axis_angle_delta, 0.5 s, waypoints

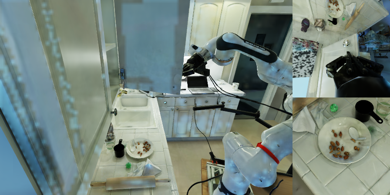R 346 -222 571, 64 55 -54, -66 75 -2, 0. Camera 286 568 792, 27 -87 -41, -96 -29 0

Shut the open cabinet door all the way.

position: 0.3 8.1 -0.4; rotation: 0.57 0.28 -0.78 2.2
